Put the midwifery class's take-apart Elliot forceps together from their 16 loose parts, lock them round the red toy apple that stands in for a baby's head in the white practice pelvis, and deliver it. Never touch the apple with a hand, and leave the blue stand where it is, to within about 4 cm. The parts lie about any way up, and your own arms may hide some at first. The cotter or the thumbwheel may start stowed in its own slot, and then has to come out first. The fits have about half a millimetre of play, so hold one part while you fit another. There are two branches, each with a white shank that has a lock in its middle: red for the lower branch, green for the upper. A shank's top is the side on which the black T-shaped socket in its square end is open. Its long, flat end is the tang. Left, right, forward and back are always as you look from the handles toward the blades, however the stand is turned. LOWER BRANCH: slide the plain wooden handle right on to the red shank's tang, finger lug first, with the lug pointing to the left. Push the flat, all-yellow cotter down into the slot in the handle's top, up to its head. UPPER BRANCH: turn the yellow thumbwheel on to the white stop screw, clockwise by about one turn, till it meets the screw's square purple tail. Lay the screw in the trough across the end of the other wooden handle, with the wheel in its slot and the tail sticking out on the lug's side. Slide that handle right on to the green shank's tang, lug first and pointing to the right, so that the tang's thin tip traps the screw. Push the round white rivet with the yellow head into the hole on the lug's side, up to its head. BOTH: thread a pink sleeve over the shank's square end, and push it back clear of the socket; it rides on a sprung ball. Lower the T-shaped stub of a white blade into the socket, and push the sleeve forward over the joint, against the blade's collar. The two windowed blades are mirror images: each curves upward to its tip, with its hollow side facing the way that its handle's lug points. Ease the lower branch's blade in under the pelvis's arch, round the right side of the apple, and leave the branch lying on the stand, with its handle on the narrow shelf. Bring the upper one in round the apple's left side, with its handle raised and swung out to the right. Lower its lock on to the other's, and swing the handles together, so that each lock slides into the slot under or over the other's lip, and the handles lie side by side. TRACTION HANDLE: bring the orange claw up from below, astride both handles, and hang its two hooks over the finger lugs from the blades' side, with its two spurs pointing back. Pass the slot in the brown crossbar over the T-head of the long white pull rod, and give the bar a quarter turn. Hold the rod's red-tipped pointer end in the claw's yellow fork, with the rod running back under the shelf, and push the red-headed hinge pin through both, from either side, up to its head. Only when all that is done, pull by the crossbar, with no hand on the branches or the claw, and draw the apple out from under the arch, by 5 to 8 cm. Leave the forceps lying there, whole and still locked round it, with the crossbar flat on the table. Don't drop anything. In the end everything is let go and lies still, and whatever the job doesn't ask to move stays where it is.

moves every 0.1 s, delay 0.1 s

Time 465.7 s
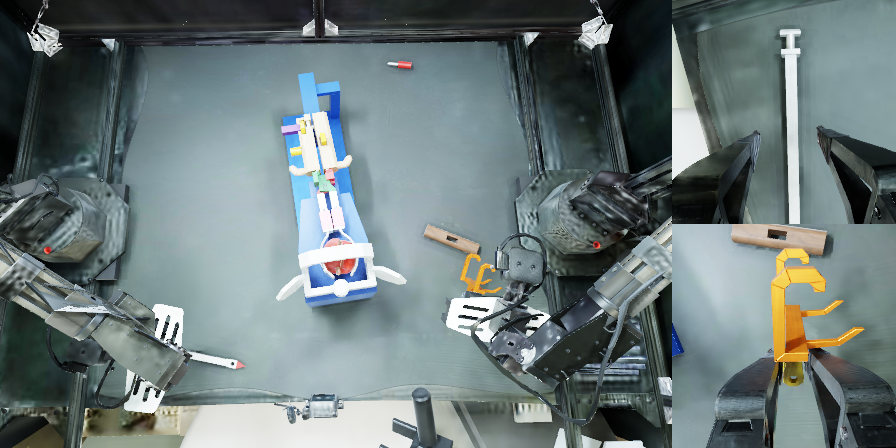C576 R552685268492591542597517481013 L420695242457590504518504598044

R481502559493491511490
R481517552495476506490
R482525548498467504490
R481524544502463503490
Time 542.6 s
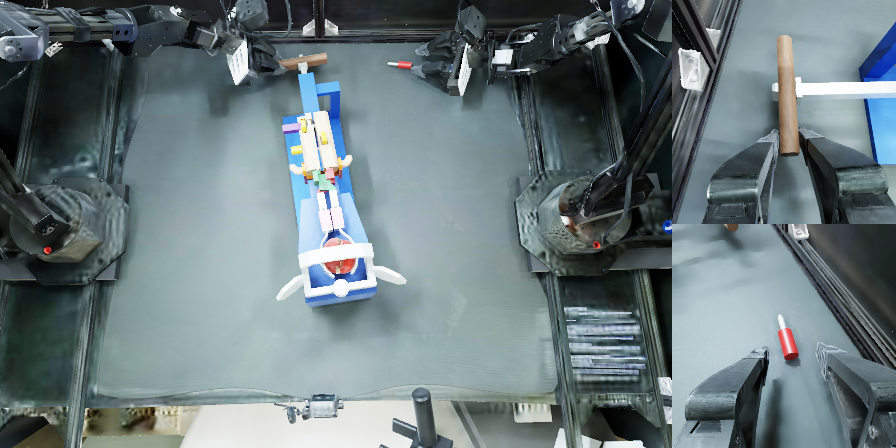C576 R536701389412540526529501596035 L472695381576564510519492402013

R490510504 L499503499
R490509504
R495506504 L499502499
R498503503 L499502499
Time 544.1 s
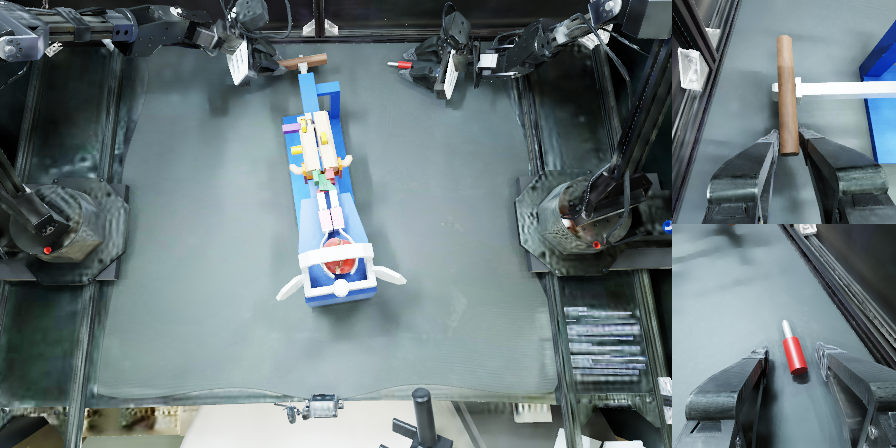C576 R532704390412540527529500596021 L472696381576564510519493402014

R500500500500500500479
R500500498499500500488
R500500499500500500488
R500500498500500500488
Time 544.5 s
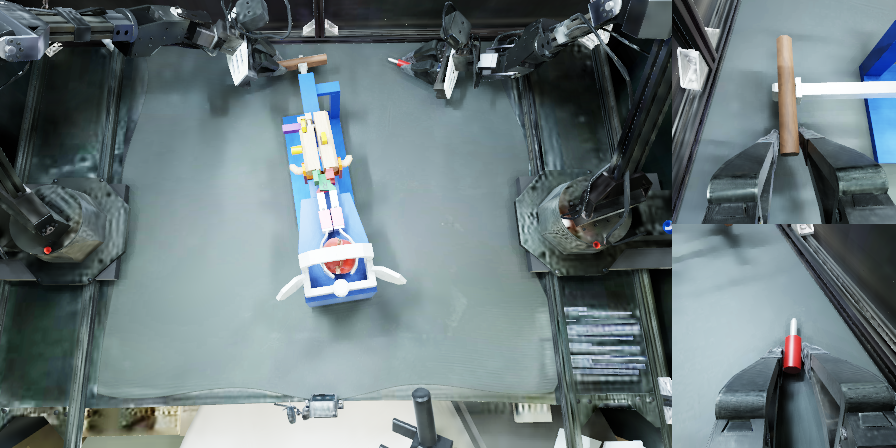C576 R532704390412540527530500595013 L472696381576564510519493402014

hold
R500500498
R500500498
R500501497
R500500498
R500501497
R500501497
R500501497
R500500498
R500501497
R500500498
R500500498
R500500498
R500500498
R500500498
R500500498
R500490498
R500482498
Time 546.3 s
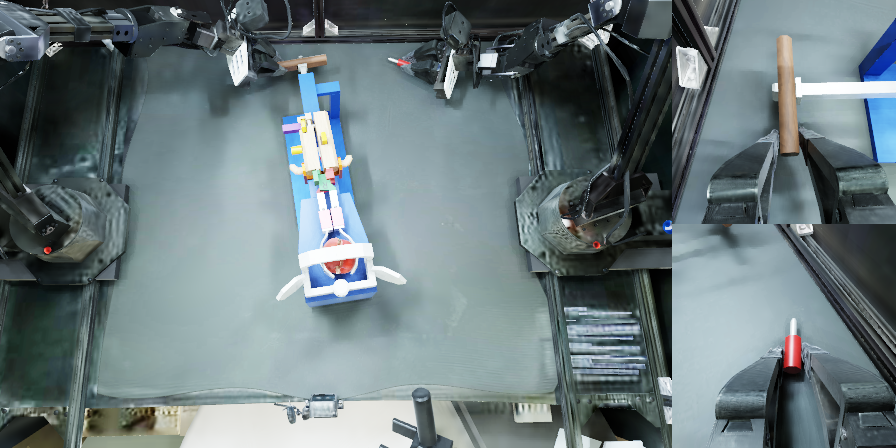C576 R532704390413540528530499595013 L472696381576564510519493402014

R498471497500499500490
R496465496
R489468479500494500490
R481473463500491501490
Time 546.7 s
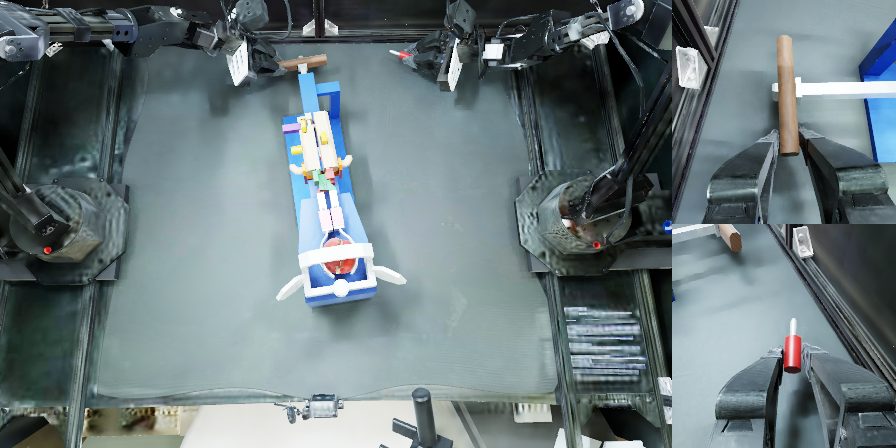C576 R531694388412540526528500596013 L472696381576564510519493402014

R476483447500487501490
R475490440500486501490
R477495437500486501490
R479498437500486502490
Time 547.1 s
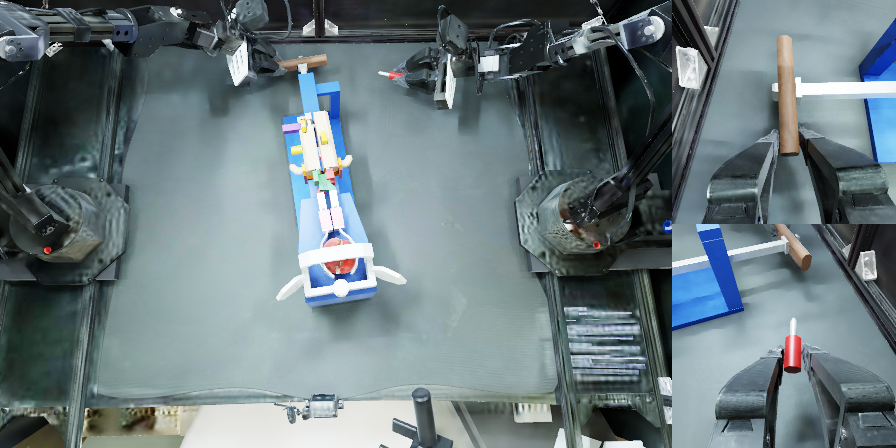C576 R524690371409540513515501599013 L472696381576564510519493402014

R481500436500486502490
R483502435500487502490
R485502435500487501490
R486503434500487501490
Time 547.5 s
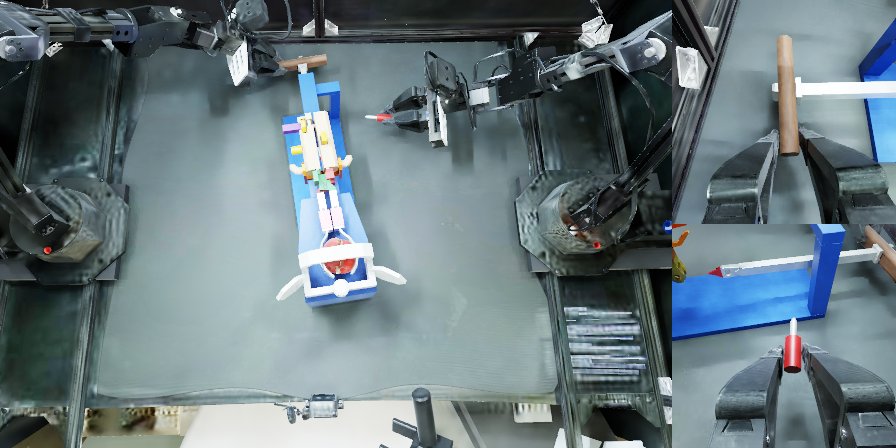C576 R518691348408539498497500600013 L472696381576564510519493402014

R485504439500489501490
R484504444500490501490
R480503459500493500490
R478503472499496500490
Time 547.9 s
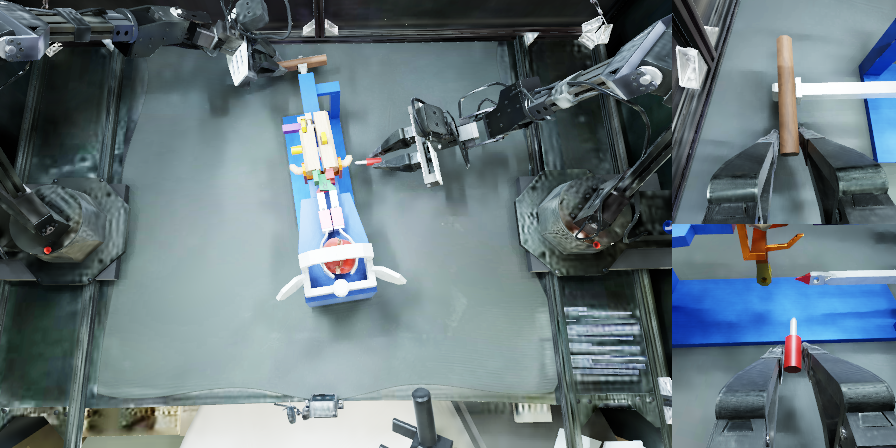C576 R512692324409538484482499598013 L472696381576564510519493402014

R478503486
R476501495
R483501500
R491500501
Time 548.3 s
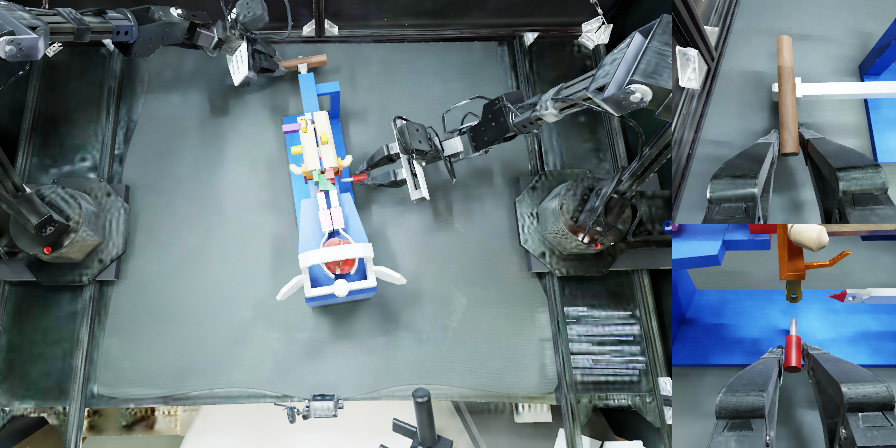C576 R507693320409538482480500598013 L472696381576564510519493402014

R495500502
R496500502
R496500502
R497500501
R497500502
R497500502
R497501501
R497501501
R497500502
R497500502
R497500501
R497500501
R497500502
R493499501 L501499497
R490498501500499500490 L502499493
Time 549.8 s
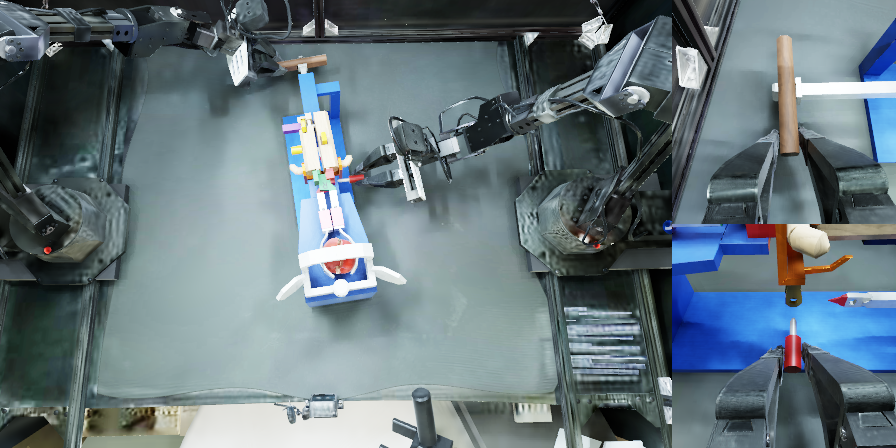C576 R505693320409538482481499598013 L472696381576564510519493402014

R488498500500498500490 L502498490500501499490
R488497499500497500490 L504495488
R491498500 L505493486501502498490
R494499500 L506491486501502497490
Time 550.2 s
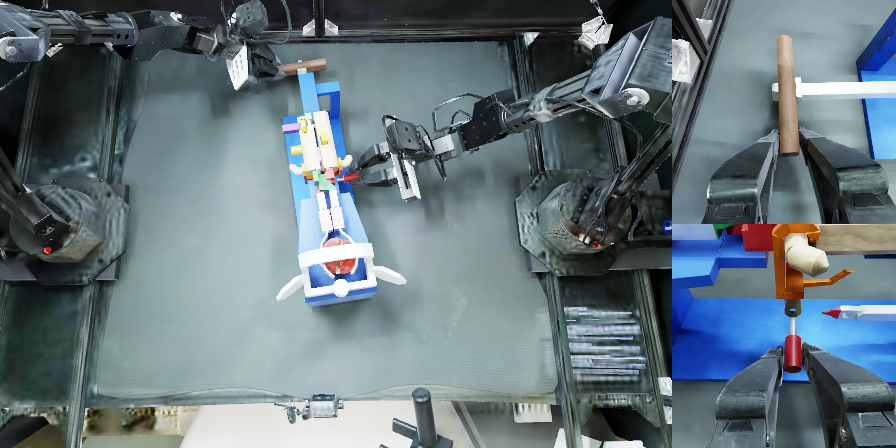C576 R503692320410539480479499598013 L472698379576565509519492402014

R496500500 L505491490501502498490
R496500501 L504491494
R496500501 L504491496
R497500501 L503492496
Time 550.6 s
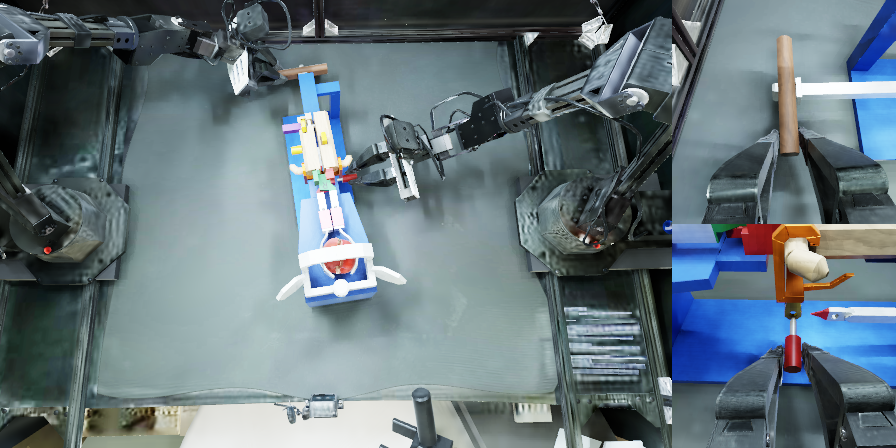C576 R502692320410539480478499598013 L472697377576564509518492402014

R497501500 L503491497
R497501500 L503492496
R496500501 L503492496
R497500500 L504491497
R497499500 L503491497
R497499500 L504491497
R497499500 L504491497
R497500500 L504491497
R497499500 L503492497
R497499501 L503492496
R497499501 L503493497
R498500501 L503494497
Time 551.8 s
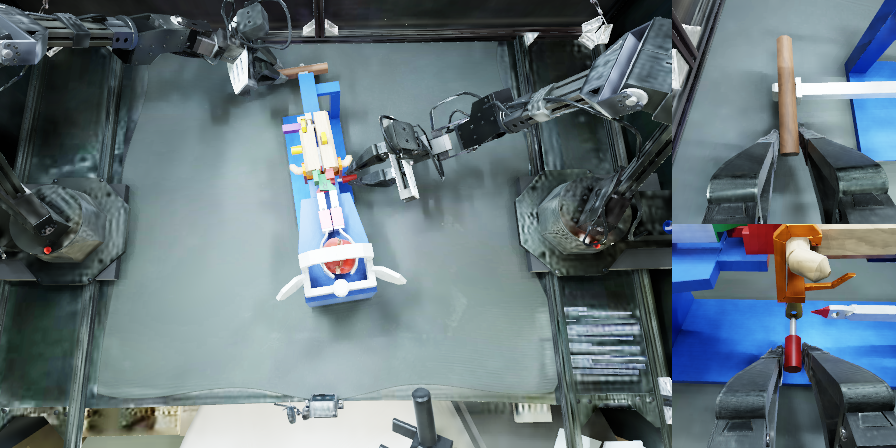C576 R502692320410539480478499598013 L473696377577564509517493402014

R497500501 L502495498
R498501501 L502495498
R497500501 L502495498
R497500501 L502495498
R497499501 L501496498
R498500501 L501496498
R498500501 L501496498
R498500501 L501497498
R498500501 L501497498
R498500501 L501497498
R498500501 L501497498
R498500501 L502498498
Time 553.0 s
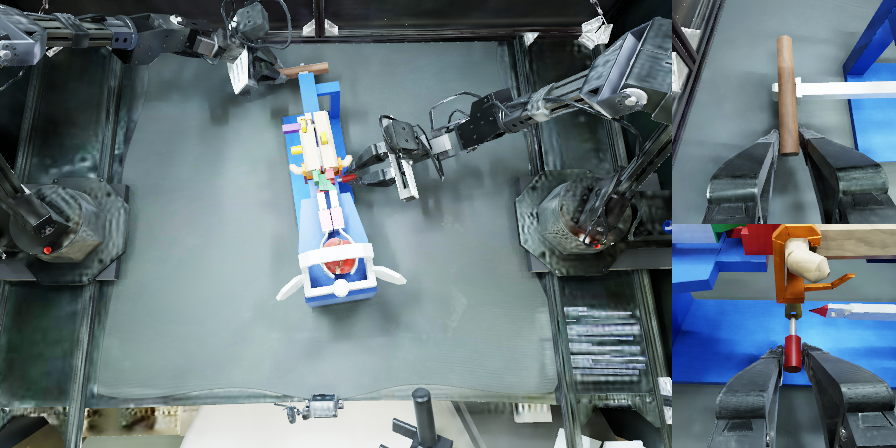C576 R502692320410539480478499598013 L473696377577563509517493402014

R498500501 L501498499
R498500501 L501498499
L501498499
L501498499
L501498499
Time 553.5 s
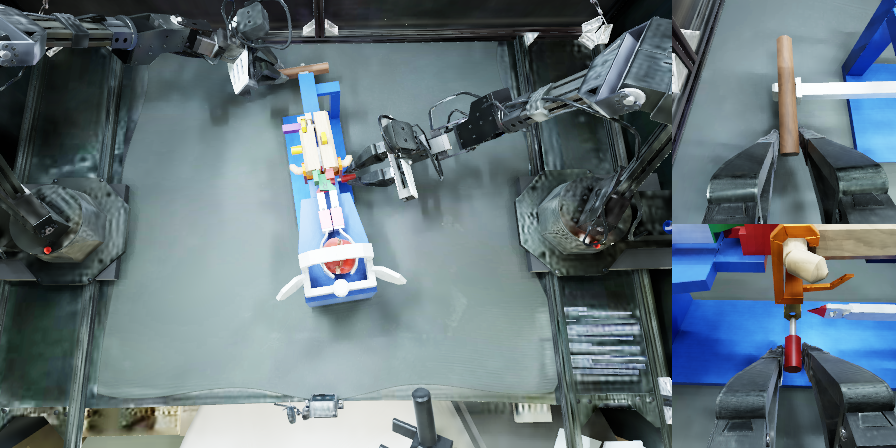C576 R502692320410539480478500598013 L473696376577563509517493402014

hold
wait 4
R498499500
R497500499
R497501498
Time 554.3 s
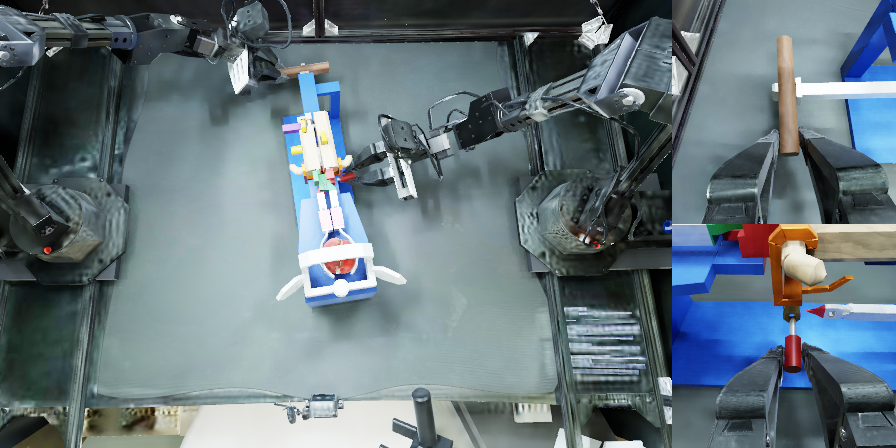C576 R501692320410538480478500598012 L473695376577563509517493402014

R496500498
R497500498
R499501499
hold
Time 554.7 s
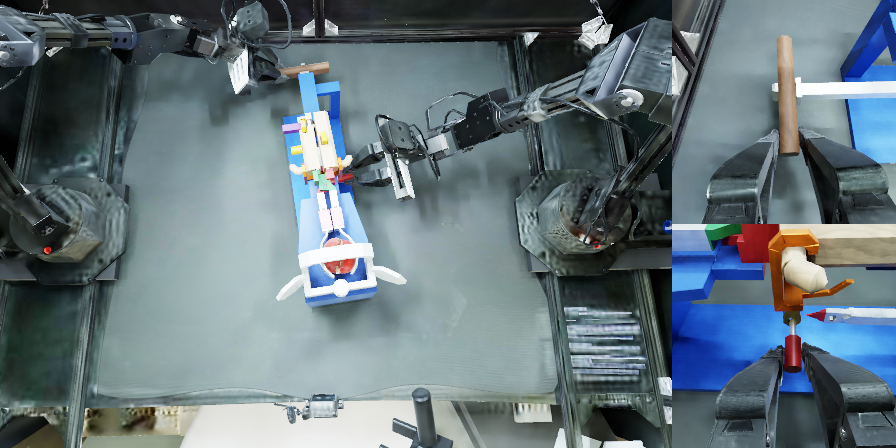C576 R500692320410538480478500598012 L473695376577563509517493402014

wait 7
L500501497
L499501494
L501499492
L502498492
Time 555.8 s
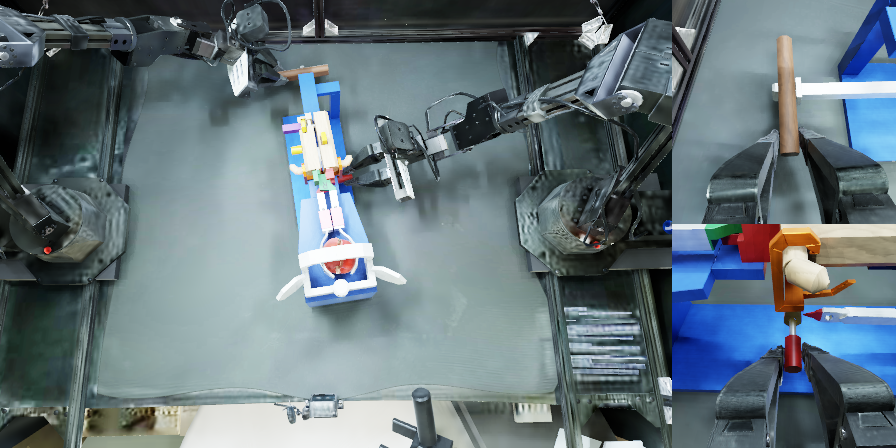C576 R500692320410538480478500598012 L473696374577563508517492402014

L502499492
L502499492
L501499493
L502498493
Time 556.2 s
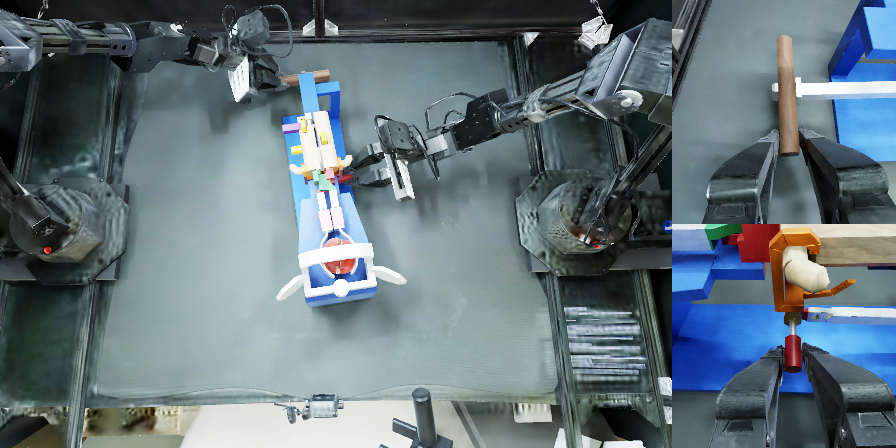C576 R500692320410538480478500598012 L474695372577563508517492402014

L501499492
L501499492
L502499492
L502499492
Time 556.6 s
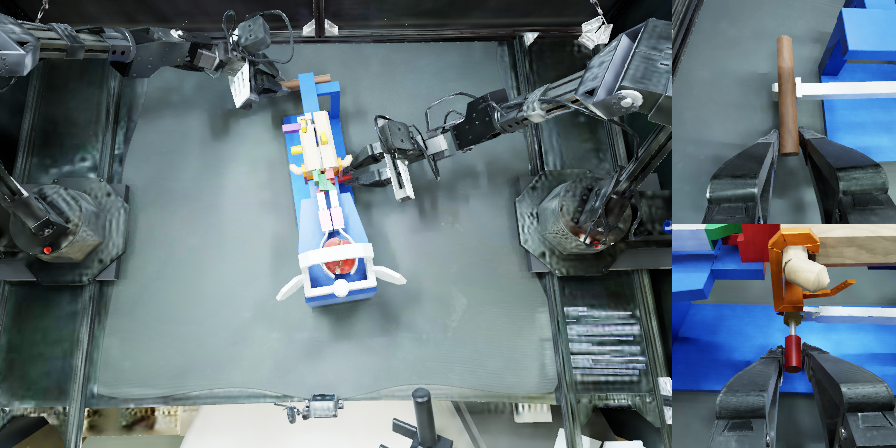C576 R500692320410538480478500598012 L474695369577563508517492402014

L501500496
hold
hold
hold
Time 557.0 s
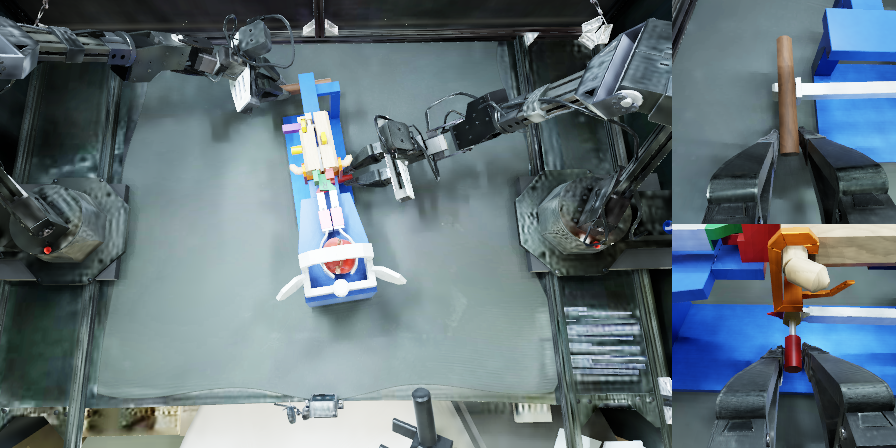C576 R500692320410538480478500598012 L475695367577563508517492402014

hold
hold
R498499500
R496499499
R495500499
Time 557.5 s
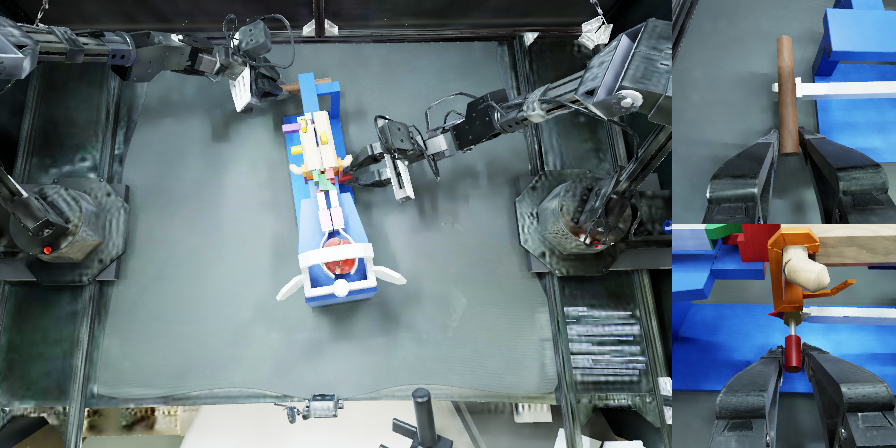C576 R500692319410539480478500598012 L475695367577563509517493402014

R495499499
R495500500
R494500499
R494500498
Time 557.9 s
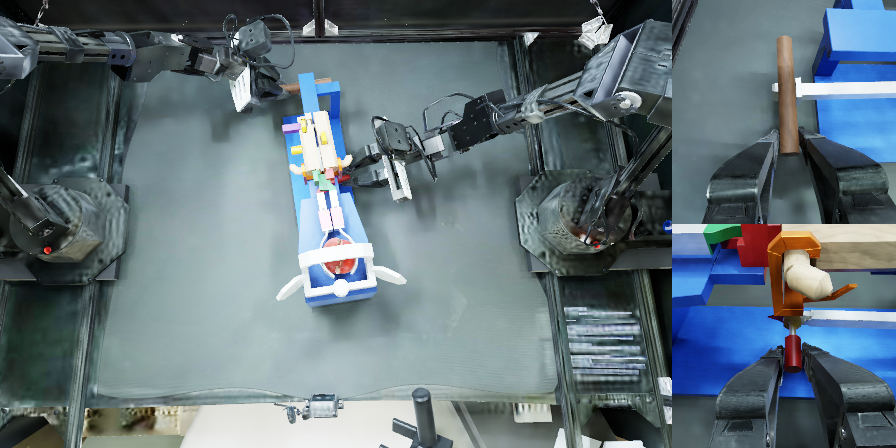C576 R499692319410539480478499598012 L475695367577563509517493402014

R494500499
R496500498
R497500498
R498501498
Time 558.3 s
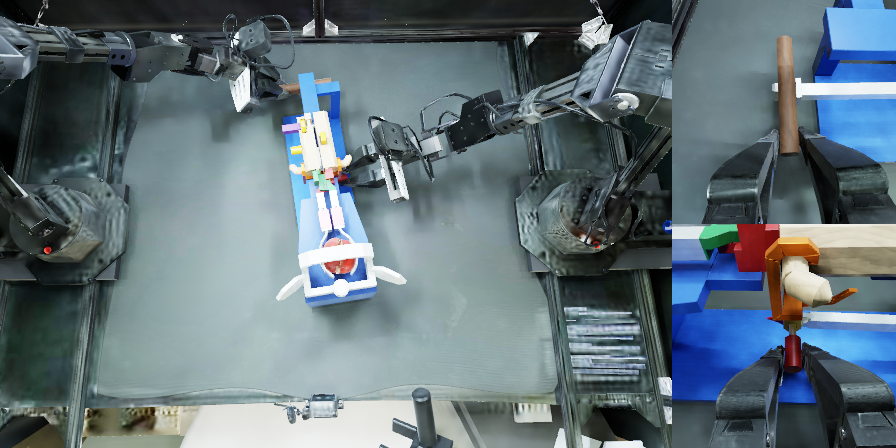C576 R497692319410538480478499598012 L475695367577563509517493402013

R497499499
R498500498
R498500498
R498500499
R498500498
R498500499
R498500498
R498500499
R498500499
R498500498
R498499499
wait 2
R499500498 L500501500
R498501498 L501501500
R498501498 L502501501
R497500498 L503502500
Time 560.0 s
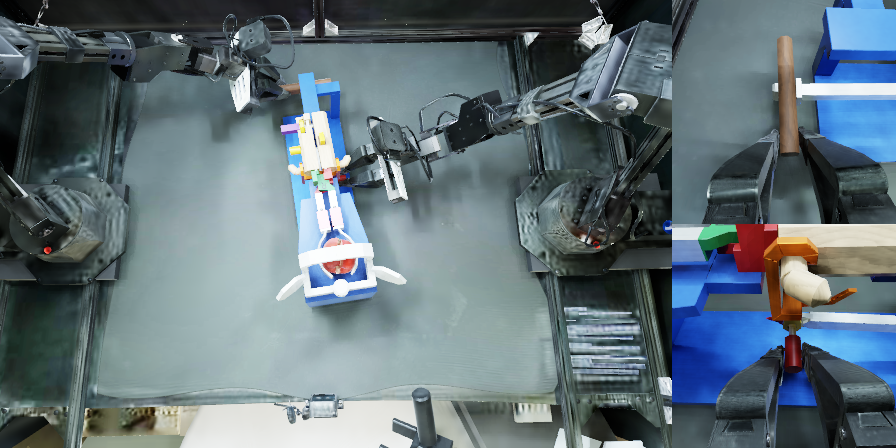C576 R497692319410538480479500598012 L475695367577563509517493402013

R496500498 L503502500
R497501497 L504503500
R498501498 L504503500
R499501498 L504502500
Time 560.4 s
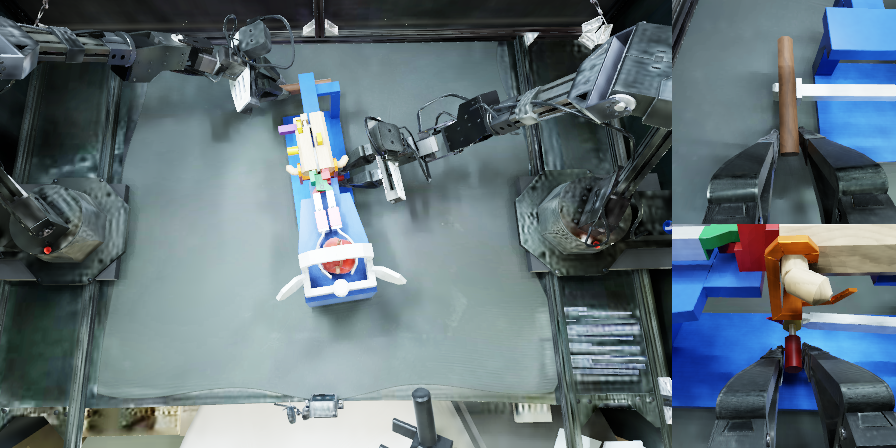C576 R496692319410538480478500598012 L475695367577563509517493402013

L504502500
L503502502
L503502502
L502503501
L502503501
L502503501
L502502502
L502503501
L502503501
L502503502
L502502502
L502502502
L502502502
L502502502
L502502501
L503502502
L504502502
L504502503
L505502502
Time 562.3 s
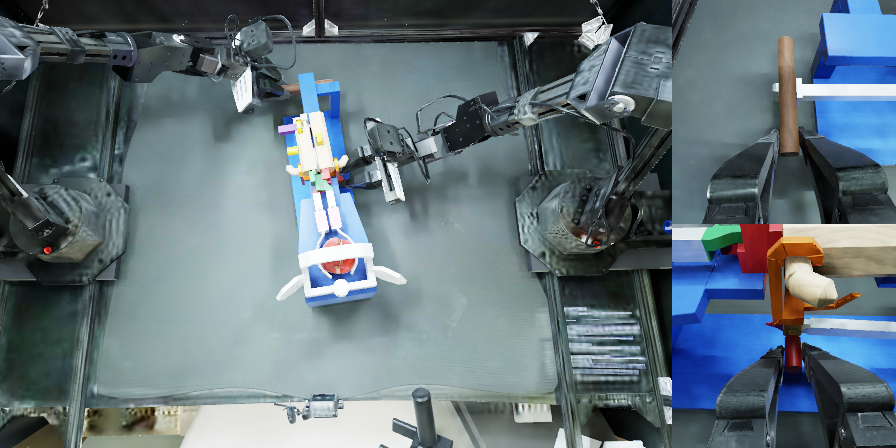C576 R496692319410538480478500598012 L476695367577563509516493402013

L505502502
L506501503
L506501502
L506501502
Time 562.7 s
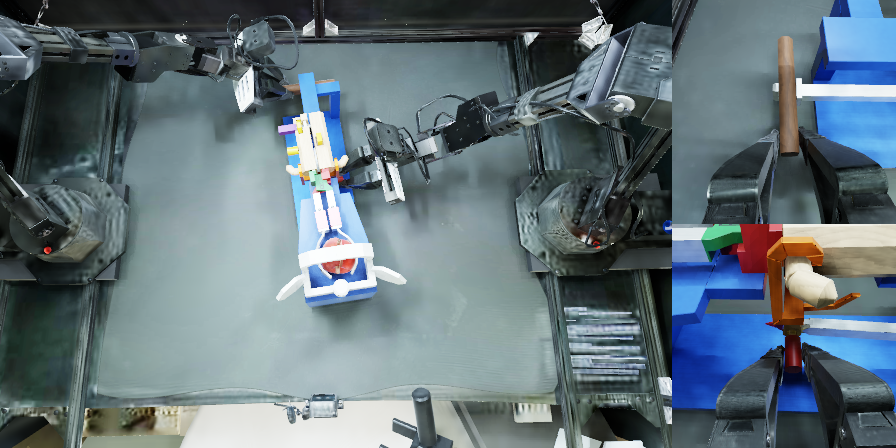C576 R496692319410538480478500598012 L476695367577563508516494402013

L505501502
L504501503
L504500502
L503501502
L503501502
L503501502
L503501502
L503501502
L503501502
L503501502
L503500502
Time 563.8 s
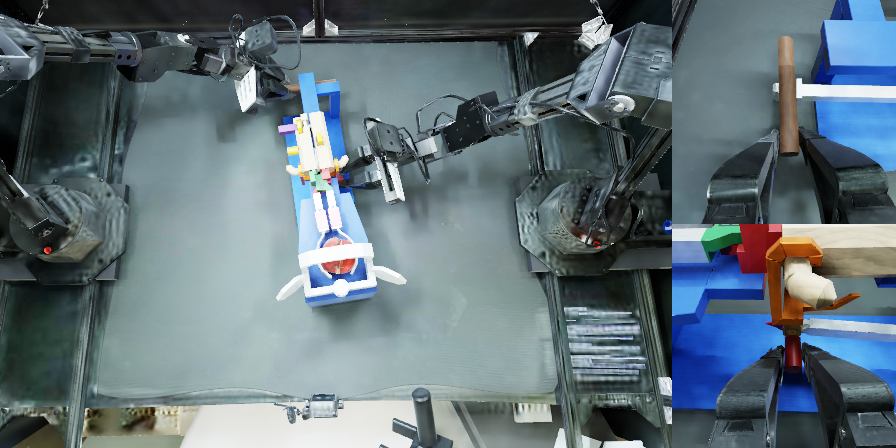C576 R496692319410538480478500598012 L477695367577563508516493402013

L502500502
L502500502
L502501501
L502500501
L502501501
L502501501
L503500502
L502500501
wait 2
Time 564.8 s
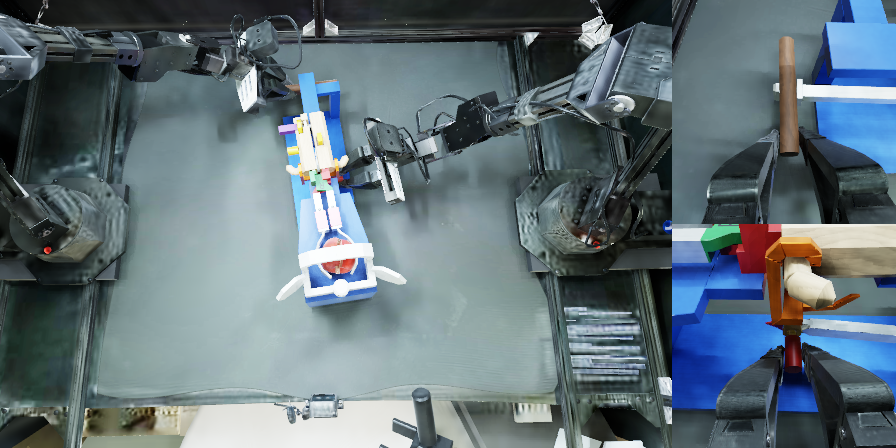C576 R496692319410538480478500598012 L478696368577563508516493402014

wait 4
R498500500 L501499501500499499490
R498500499 L500500500500498500490
R497500500
R495500499
R495500498
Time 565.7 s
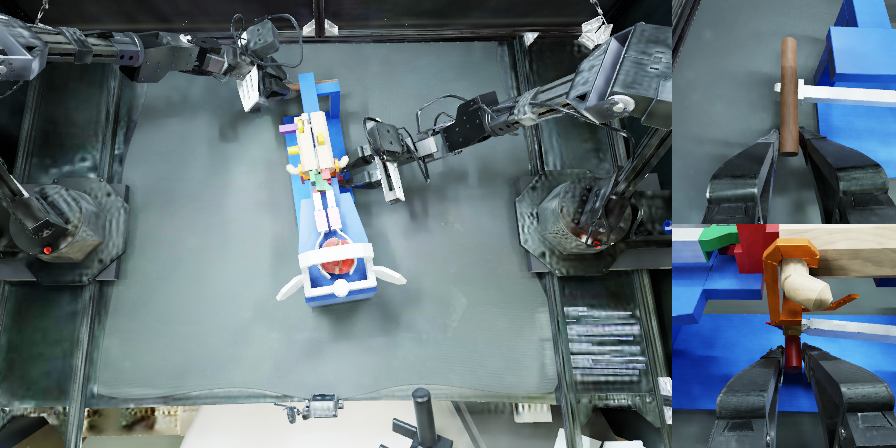C576 R496692319410538480479500598012 L478695368577563510518493402014

R494499498
R495500497
R496500497
R496500497
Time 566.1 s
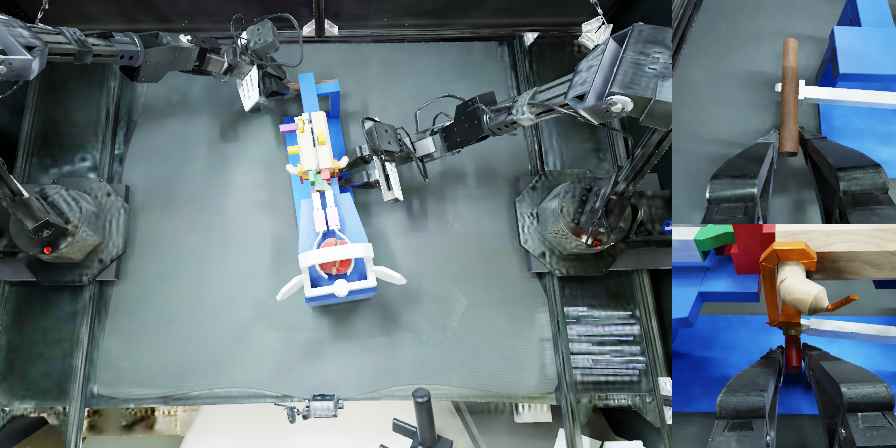C576 R495692319410539481479500598012 L478695368577563510519493402014

R496500497
R496499497
R497499498
R497499497
R497499498
R497499498
R497499498
R497499499
R497499498
R497500498
R498500498
R499500499
R498499499
R498499499
R498499499
R498499499
R498499499
R499500498
R499500499
R498499498
hold
L501501500
R499500498 L501501499
R499500498 L501502500
L501503500
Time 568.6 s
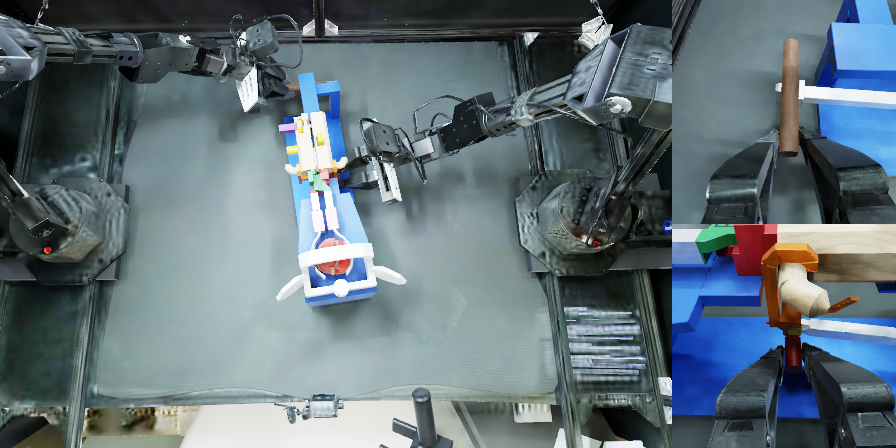C576 R494692319410539480479500598012 L477696368577563510518493402014

L500505499
R499500498 L501505500
L500507499
R499500498 L500508499
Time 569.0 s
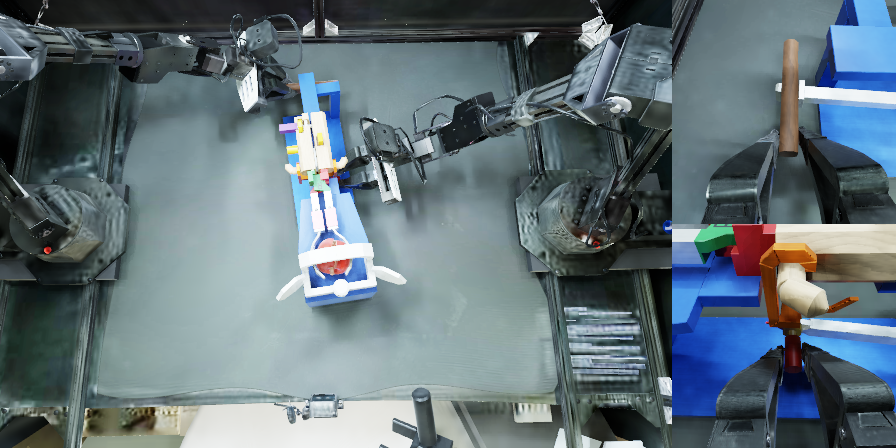C576 R494692319410538481479500598012 L478695368577563511518494402014

L500508499
L499510498
L499511498
L499510498
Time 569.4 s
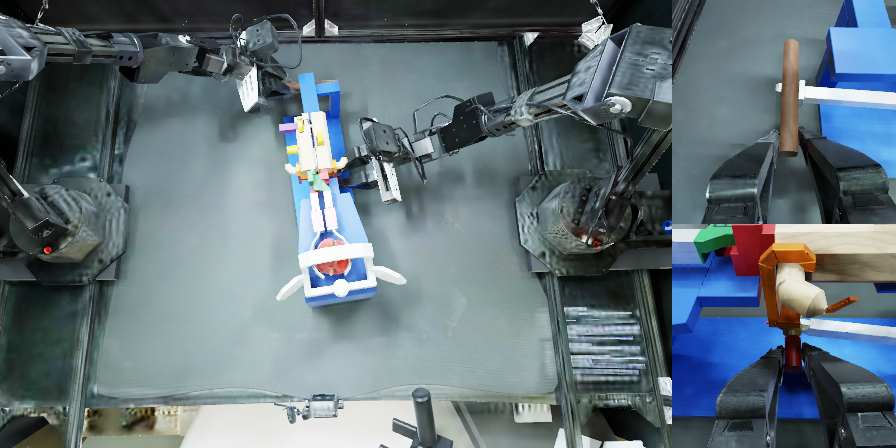C576 R494692319410538481479500598012 L478695368577562511518495402014

L499510498
L499510498
R499499498 L499510498
L499510498
L499510498
L499509498
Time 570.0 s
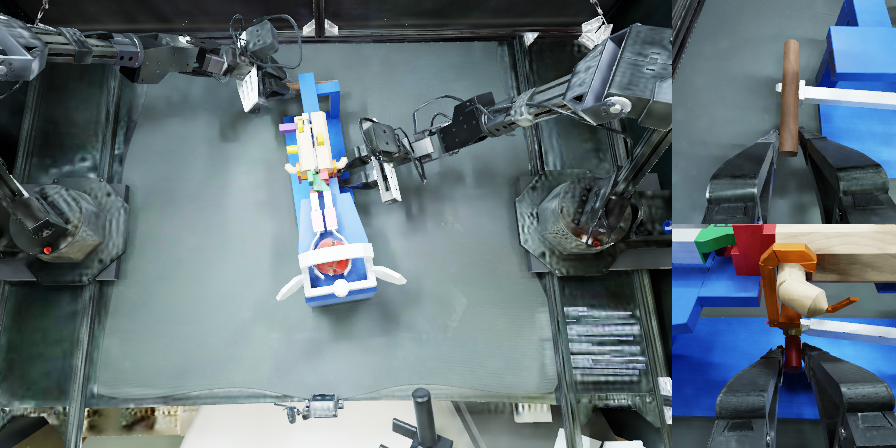C576 R494692319410538480479500598012 L478696368577562510518494402014

L499507499
L499504499
L499503500
L499503500
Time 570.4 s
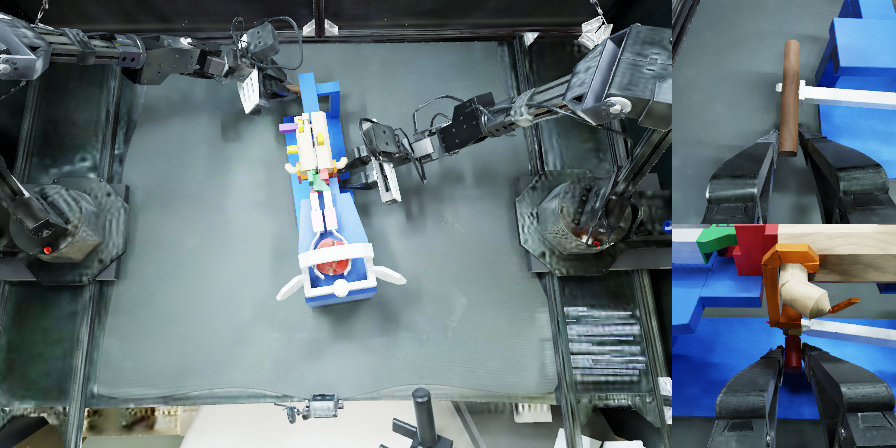C576 R494692318410538480479500598012 L478697368577563510518493402014

L499503500
L499503500
L499503500
L499503500
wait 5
L499500499
R499498500 L498501498500499500490
L497501497
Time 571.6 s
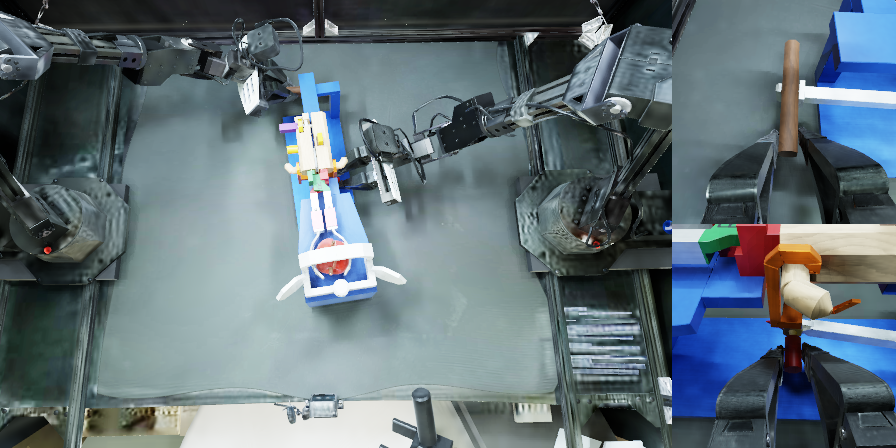C576 R494692318410538480478500598012 L478698367577563510519492402014

L497501497500498500490
L497500499
L497498501501498499490
R501500502 L497498502
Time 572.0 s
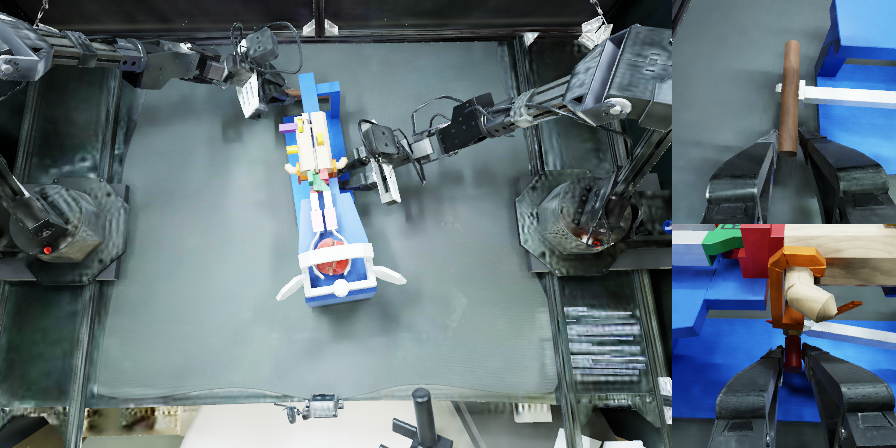C576 R494692318410538480478500598012 L477699367577563511521492402014

R501500502 L497497503
L496497504501498499490
R501500502 L496498504
R501500502 L496497504501498499490
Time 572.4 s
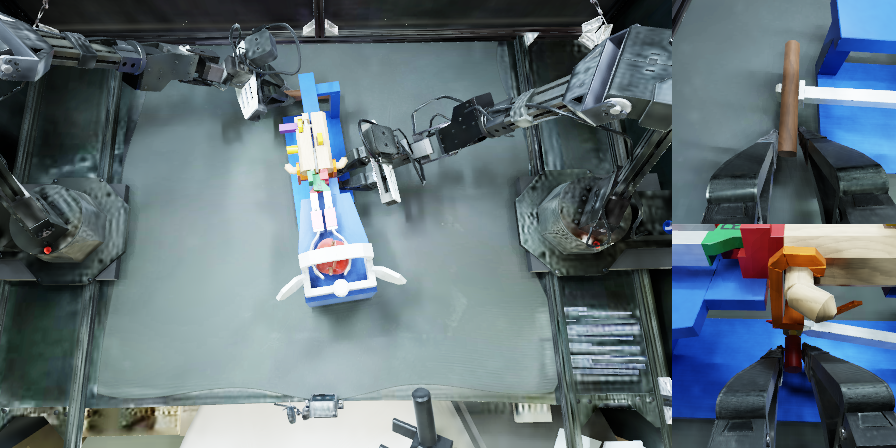C576 R494692318410538480478500598012 L476699367577563512521492403014

L495496503501497500490
L495496502
L495493502
L496493502
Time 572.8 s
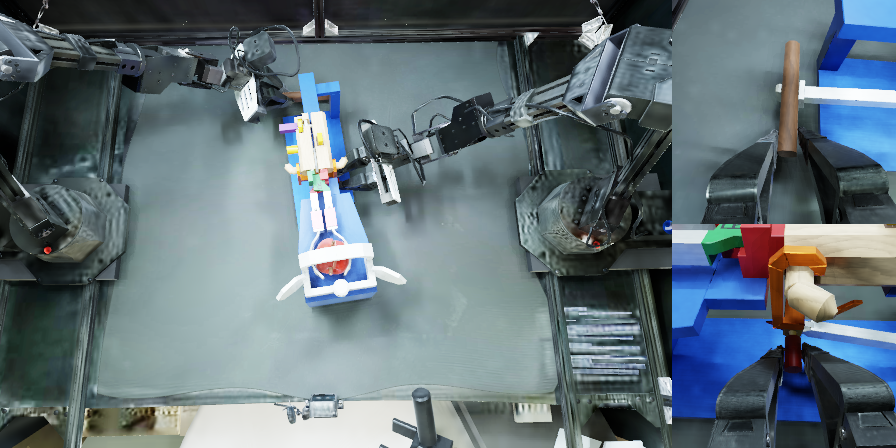C576 R494692318410539480478500598012 L475701366576564513524491403014

L497492503
L499492503
L498492503
L499492503
L499492503
L499492504
L499492503
L499492503
L499492503
L499492502
L499492503
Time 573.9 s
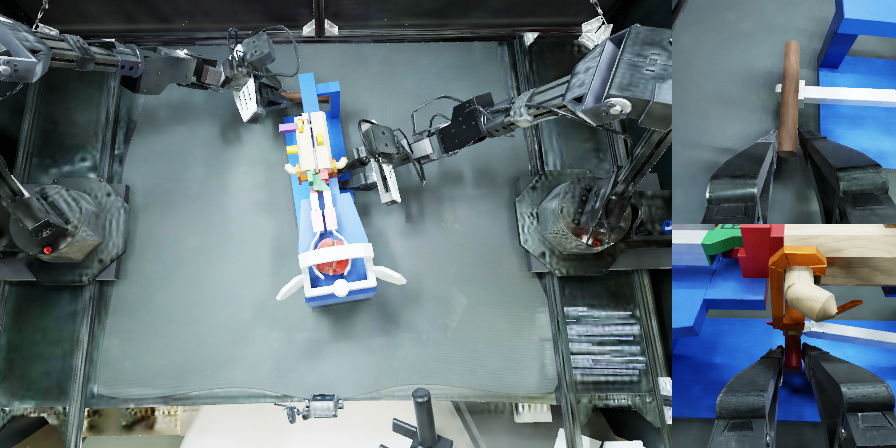C576 R494692318410538480478500598012 L475700366576564513524492403014

L499494502
L498495503
L499494503
L498495503
L499494503
L499495502
L499495503
L499495502
L499495502
L499495502
L499495502
L499495502
R499498499500500499490 L499495501
R500497499500500497490 L499496499
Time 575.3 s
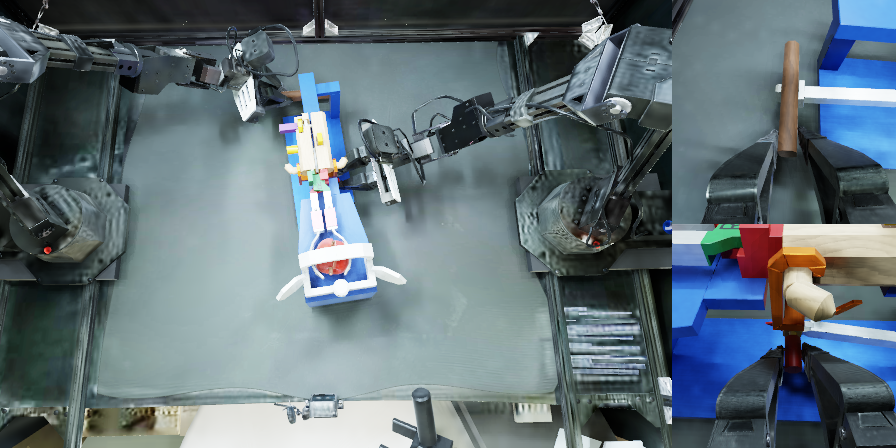C576 R494692318410539480478500598012 L475699366576563514524493403014

R500498500 L499497500
R499498500 L500497500
L500497502
R498499500 L500497503
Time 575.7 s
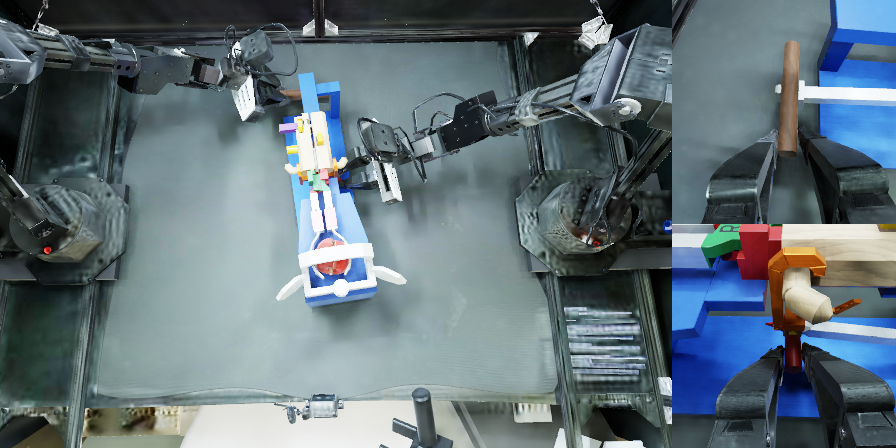C576 R495692318411541480478500598012 L475699366576563514524493403014

R498499500 L500496504
R498499500 L500496504
R498499501 L501495502
R498498500 L502494501
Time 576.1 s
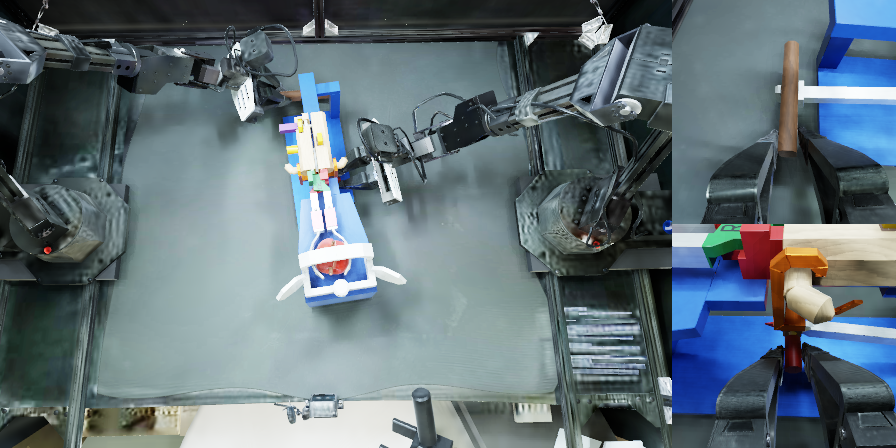C576 R495692318411541480478500598012 L474699366576564514524493403014

R498499501 L502494500
R498499501 L502494499
R498499500 L501496500
R498499500 L500498502
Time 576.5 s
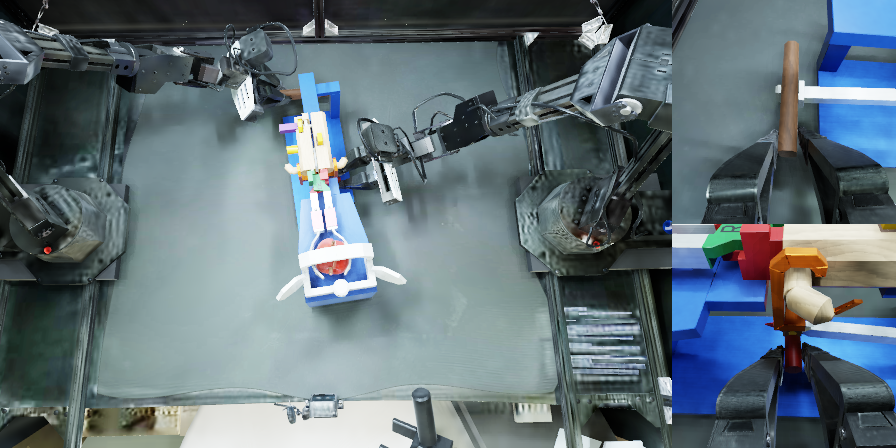C576 R495692318411541480478500598012 L474698366576563515524494403014

R498499500
R498499500
R498499500 L500499502
R498499501 L500499502
R498499501
R498499501 L501499502
R498499501
R498499500
R498499500
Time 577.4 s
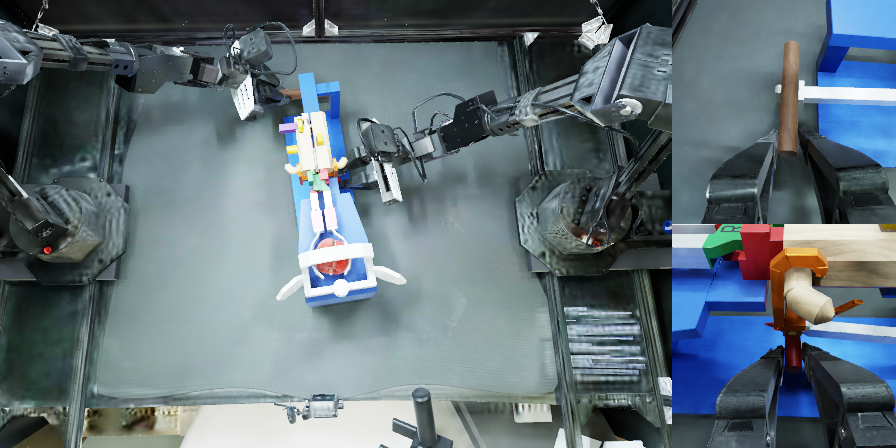C576 R495691318411541480478500598012 L475698366576563514524493403014

R498499501
R498499500
R498499500
R498499500
R498499500
R498499500
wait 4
L499501498499498500490
L500499497
L499500496500497500490
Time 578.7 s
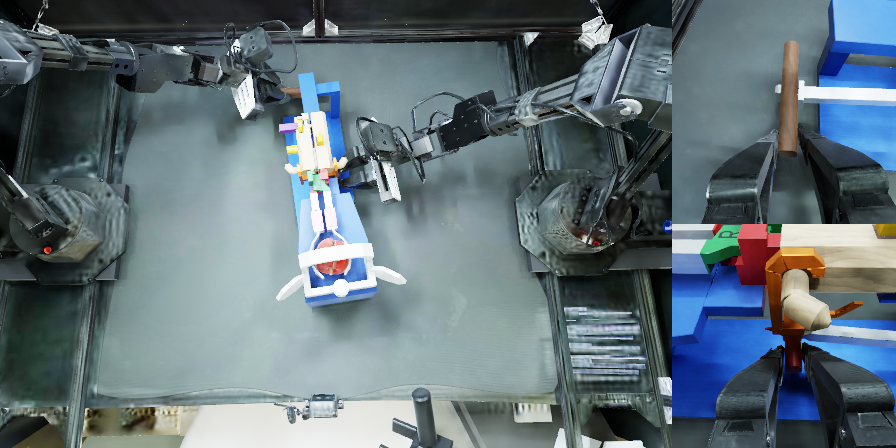C576 R494691318411541480479500598012 L475697367576563515525493403014

L499500496500497500490
L498500498499497500490
L498499500
L497498501
